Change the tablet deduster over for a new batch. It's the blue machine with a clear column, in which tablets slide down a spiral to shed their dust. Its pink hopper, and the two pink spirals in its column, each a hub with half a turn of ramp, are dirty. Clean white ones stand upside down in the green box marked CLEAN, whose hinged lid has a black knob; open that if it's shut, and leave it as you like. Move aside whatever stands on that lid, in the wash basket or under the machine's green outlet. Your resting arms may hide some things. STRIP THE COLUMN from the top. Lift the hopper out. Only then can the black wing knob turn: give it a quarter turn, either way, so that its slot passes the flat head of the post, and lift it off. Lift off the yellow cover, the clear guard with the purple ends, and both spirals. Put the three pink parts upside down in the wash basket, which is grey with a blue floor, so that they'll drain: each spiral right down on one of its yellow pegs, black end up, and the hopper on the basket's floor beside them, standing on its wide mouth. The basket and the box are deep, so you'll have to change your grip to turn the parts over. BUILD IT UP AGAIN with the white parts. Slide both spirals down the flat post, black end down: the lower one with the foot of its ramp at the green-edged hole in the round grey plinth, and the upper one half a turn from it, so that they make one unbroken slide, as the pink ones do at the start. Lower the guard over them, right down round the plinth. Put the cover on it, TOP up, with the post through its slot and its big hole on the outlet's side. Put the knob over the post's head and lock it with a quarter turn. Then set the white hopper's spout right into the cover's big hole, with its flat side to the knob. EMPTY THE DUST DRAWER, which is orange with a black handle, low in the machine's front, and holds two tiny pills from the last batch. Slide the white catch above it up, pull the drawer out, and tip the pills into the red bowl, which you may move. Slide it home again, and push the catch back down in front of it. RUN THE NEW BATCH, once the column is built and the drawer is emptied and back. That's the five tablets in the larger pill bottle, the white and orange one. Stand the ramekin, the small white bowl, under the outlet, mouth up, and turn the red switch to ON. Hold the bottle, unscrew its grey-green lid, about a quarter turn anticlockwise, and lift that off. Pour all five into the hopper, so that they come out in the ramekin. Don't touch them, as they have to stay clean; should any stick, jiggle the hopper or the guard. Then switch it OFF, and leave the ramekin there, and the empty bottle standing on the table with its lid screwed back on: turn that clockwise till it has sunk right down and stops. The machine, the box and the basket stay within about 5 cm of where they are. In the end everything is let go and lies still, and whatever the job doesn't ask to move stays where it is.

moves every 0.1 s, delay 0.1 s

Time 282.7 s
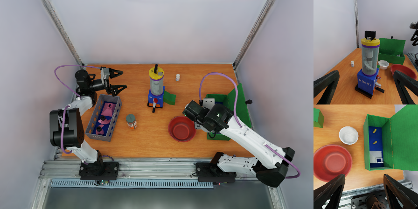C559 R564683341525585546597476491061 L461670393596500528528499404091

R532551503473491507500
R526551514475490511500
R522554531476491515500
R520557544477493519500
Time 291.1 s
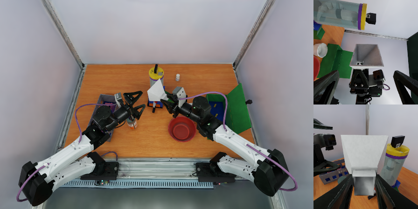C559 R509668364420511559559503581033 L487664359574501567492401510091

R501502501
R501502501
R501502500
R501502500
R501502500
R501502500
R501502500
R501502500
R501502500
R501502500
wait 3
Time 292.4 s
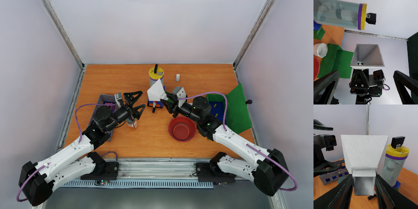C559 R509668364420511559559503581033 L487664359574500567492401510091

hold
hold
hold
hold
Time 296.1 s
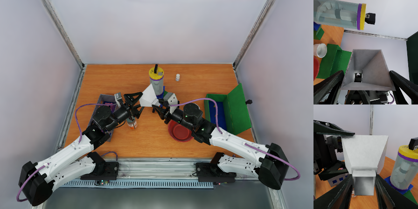C559 R500668356419511558559503581033 L487663359574500568492401509073

L500501500500500500489
L500501500500500500494
L500501500500500500494
L500501500500500500494
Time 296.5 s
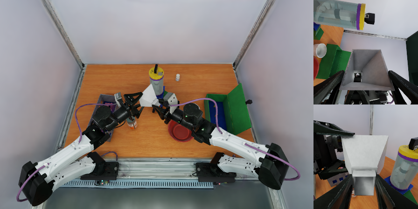C559 R500668356419511558559503581033 L487663359574500568491401509072

L500501500500500500504
hold
hold
R500501500500500500537
R500501500500500500537
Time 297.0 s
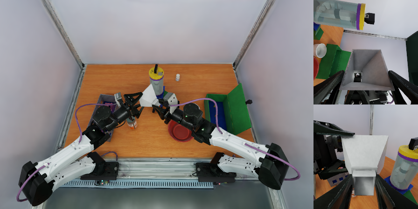C559 R500668356419511558559503581038 L487663359574499568491401509072

R500501500500500500527
R499503501 L500498500
R499504501 L500497500
R499504501 L500497500
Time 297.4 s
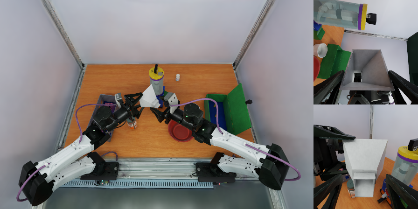C559 R500667356419510558559503581069 L487664359574500568492401509072

R499504501 L500497500
R499503500 L500498500
R499504500 L501498499500501500500
R499505500499499499500 L492497510502498505500
R499506500 L483496521504495509500
R509503492499497499500 L493476529511488523500
R519500483499496500500 L506454532518483534500
R537500494501494502500 L525438527523483543500
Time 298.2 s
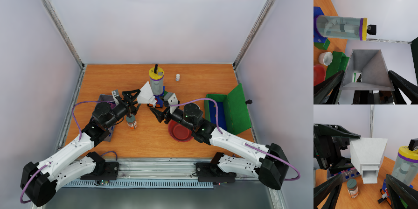C559 R500667356419510558558503581069 L484662365568506573503400505072

R551503509503493503500 L527442526525482548500
R556513532503494502500 L520462529522479552500
R550520539504492501500 L516476531520478556500
R544519539505489500500 L515483529519480557500
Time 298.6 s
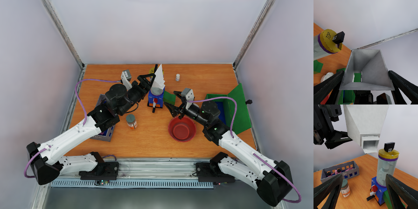C559 R518664364421503561561504579069 L498642372557510581541410482072

R542516538507489500500 L514485528518482558500
R535513531507490500500 L513490526517483558500
R528507523507492500500 L514493525516484558500
R513497509508492499500 L515501525514486555500
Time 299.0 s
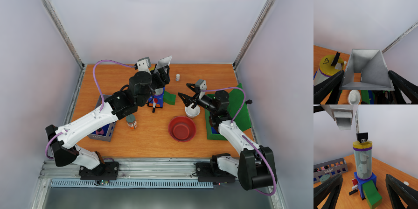C559 R533673379421504561561506579069 L507636379541517590577440477072

R503492500507494499500 L515506525513488552500
R498487496507495499500 L507514526509491539500
R498488497506497499500 L499517526507493527500
R499490498504498499500 L490519525504495515500
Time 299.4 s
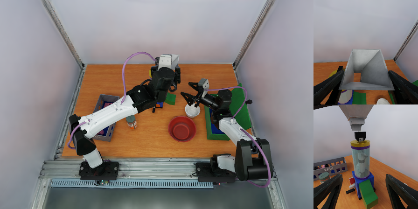C559 R537674382418501557557504582069 L516640387523521595597490479072

R499492499504498499500 L487517526503495507500
R500493499503499499500 L486514521502495503500
R501497499 L491508514501497501500
L497503506
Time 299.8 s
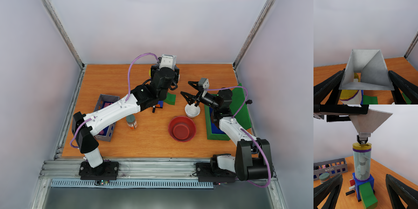C559 R536672382417500556556500583069 L514645393517521596598500482072

L498500504
L498502503
L498502503
L498503503
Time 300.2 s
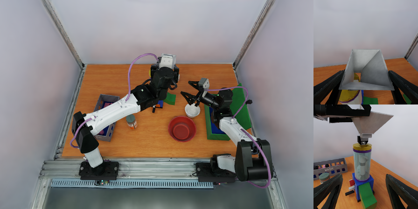C559 R536672381417499556556499583069 L514645393517520596598500482072

L498502503
L498502502
hold
hold
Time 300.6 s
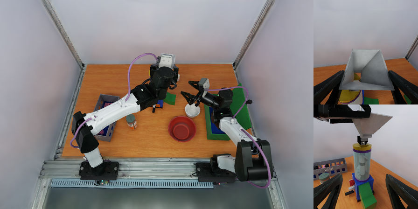C559 R536672381417499556556499583069 L513646394517520596599500483072

hold
hold
hold
hold
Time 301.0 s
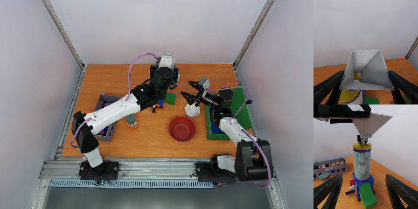C559 R536672381417500556556500583069 L513646394517521596599500483072

L497504501500499500500
L494509502500497500500
L494508502
L494502501501497499500
L495494501502498498500
L495493501502498497500
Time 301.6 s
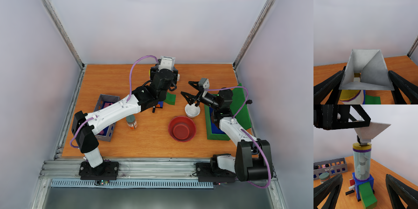C559 R536672381417500556556500583069 L513650394516522596599501483072

L494494500502498498500
L494494500501498498500
L495494499
L495493499
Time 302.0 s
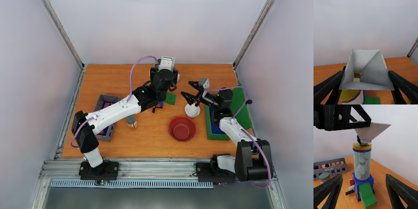C559 R536672381417500556556500583069 L513650395516521596599501484072

L496493499
L496493499
L497493499
L497493499
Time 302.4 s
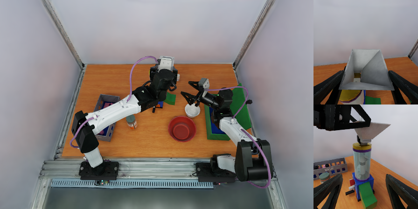C559 R536672381417500556556500583069 L512650395515521597599501485072

L498494498
L499495499
L500497499
hold
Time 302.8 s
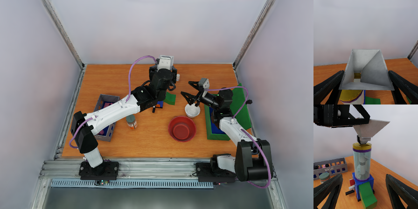C559 R536672381417500556556500583069 L512648395515520597599499485072

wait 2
L500504500
L500508500
L498511501
L496514501
L497518501
L499519501
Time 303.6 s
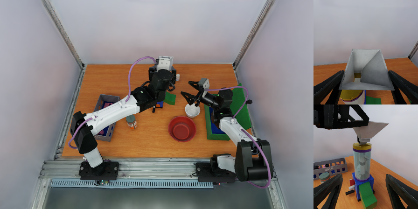C559 R536672381417500556556500583069 L511650395514520597599499485072

L501522501
L503528501
L503525501
L502520501
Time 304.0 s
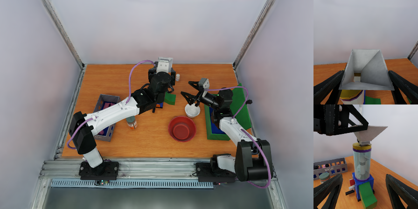C559 R536672381417500556556500583069 L511653394515519597599498485072

L502514501
L502513501
L502513501
L502513501
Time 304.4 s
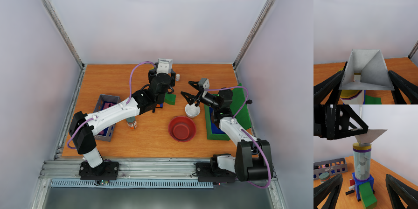C559 R536672381417500556556500583069 L511654394515520597599498485072

L502512501
L502509501
L501506501
L501505501
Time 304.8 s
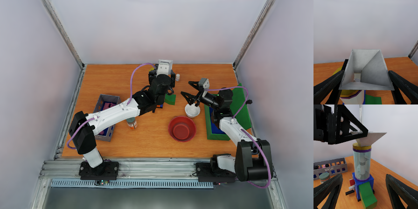C559 R536672381417500556556500583069 L511656394515520597599498485072

L501504501
L501504501
L501504501
L501504501
L501503500
L501503501
L501503501
L501503500
L501503500
L501503500
L501503500
L501503500
L501503500
L501503500
L501503500
R504515503495502493494 L501502500499500501514
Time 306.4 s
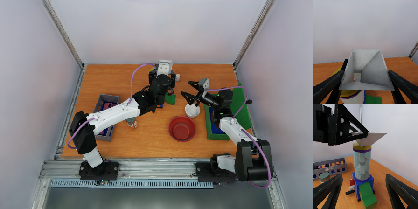C559 R536672381417500556556500583069 L511656394515520597599499485072

R508530505491504485494 L501502500499500501513
R512541507487505477489 L500502500499500501511
R515545509486505473489 L498497499
R517549508484502469489 L495486491
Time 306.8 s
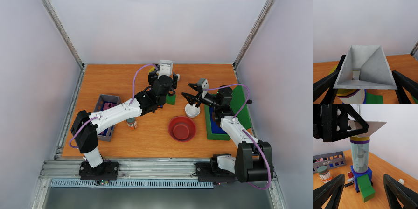C559 R538677383419512558558499582059 L512659395514522597599501485084

R518554506482499467489 L494479485500499499500
R519560505478494465489 L492472476
R519565502476490464489 L489462470501498497500
R520565498474484464489 L489464455502498493494
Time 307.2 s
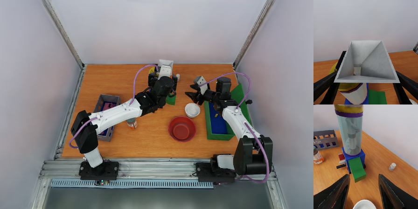C559 R543687388428542555557492582043 L511661393513525596599506485084

R521564493473479465489 L487472445502498490494
R522561490472473468492 L487501442500498491489
R522558487470469471500 L487532444496498494489
R521554485469465477500 L487555455494497496489
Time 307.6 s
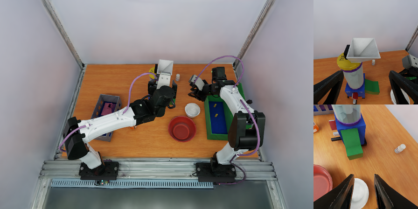C559 R549702393439573532541495591031 L511658377516525596599501483074

R520550482467463482500 L488564463493497496489
R517542483471468488500 L485563473493497494489
R514534485475473492500 L484558481493498492489
R509519480481482496500 L483554494494498490489
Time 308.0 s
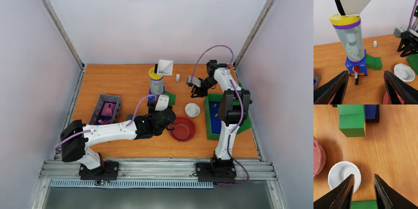C559 R554717399449586497513511599031 L508684366514536592598507483058

R504506478486488498500 L485553503494499489489
R502500476489493500500 L486553515494500489489
R501498480491495500500 L485555526494499490489
R500499484493497501500 L486548528495499493489
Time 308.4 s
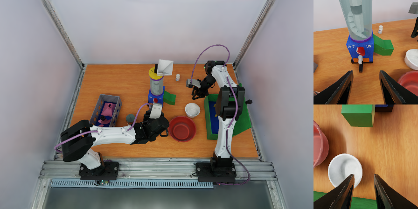C559 R556720397453587485503519598031 L500704366512543589599505484042

R500500486493498501500 L489539524496499495489
R500501488494498501500 L499516514499501494493
R500501491495499500500 L506500507501502493500
R500502494496500500500 L508493502502503494500
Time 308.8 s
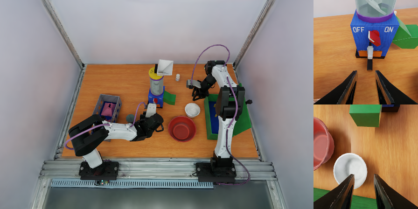C559 R556719395453586481501522598031 L494718373508549587599504488030

R499502498 L507493501502502495500
L504494501502502497500
L503495500502502497500
L502495500
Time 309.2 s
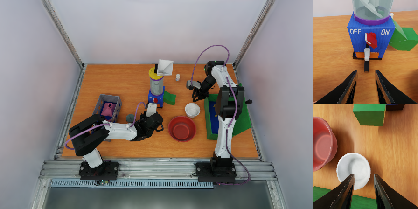C559 R556720393453586478500525597031 L495718373511548587599501487030

L502495500
L502494501
L501495501
L500495501
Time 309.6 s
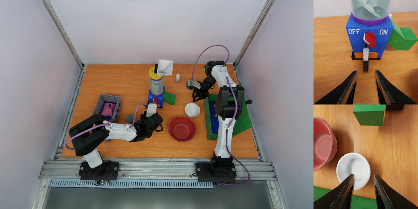C559 R556720393453586478500525597031 L495718373513547587599500485030

L500496500
L499496500
L499498500
hold
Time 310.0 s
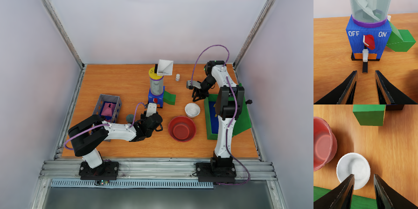C559 R556720394453586478501525597031 L496717373513546588599499485030

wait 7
L502505507
L504508514500501500500
L505513520
L508517524
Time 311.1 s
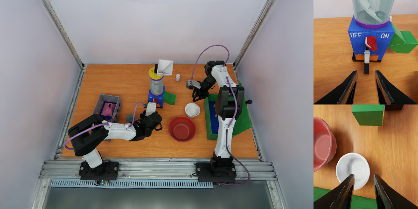C559 R556720394453586478501525597031 L495718375512547588599499486030

L511516525501504499500
L514512526501504498500
L516509527502504497500
L516508527502503497500
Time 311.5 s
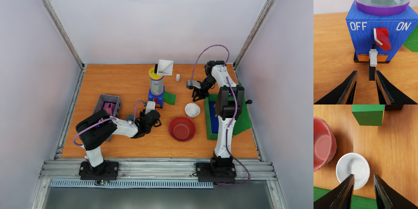C559 R556720394453586479501525597031 L493725381511549587599502486030

L515504519502503498500
L513499514502503498500
L510496510502502498500
L510495508502501498500
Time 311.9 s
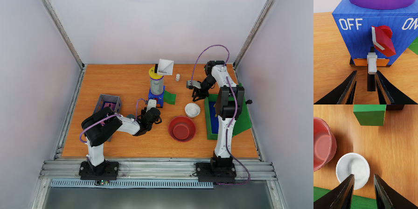C559 R556720394453586479501525597031 L494728385513549586599502484029

L510496507502501498500
L509496507502501498500
L508497506
L505499503
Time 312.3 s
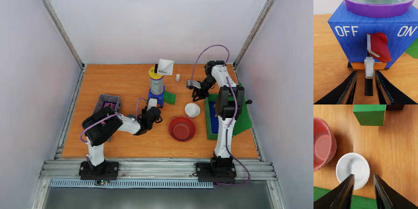C559 R556720394453586479501525597031 L496727386514548587599501484029

L502500501
hold
hold
hold
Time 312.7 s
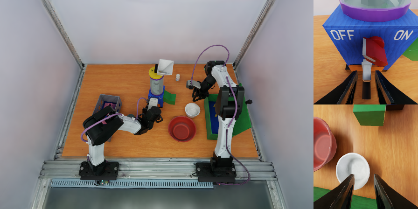C559 R556720394453586479501525597031 L497726387515547587599500483029

L500501499500500500494
L500501499500500500494
L500501500500500500489
L499501499500500500489
L499501499500500500489
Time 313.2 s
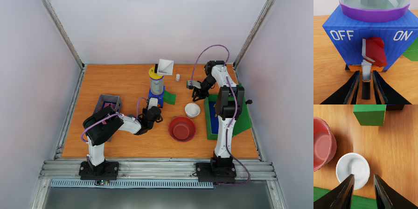C559 R556720394453586479501525597031 L497726387515547587599500483019

L499501499500500500491
L499501499500500500493
L499502499500500500493
L499501499500500500495
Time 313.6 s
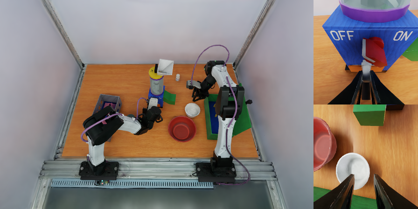C559 R556720394453586479501525597031 L497726387515547587599500483012

L499501499500500500495
L499501499500500500504
hold
L499502499
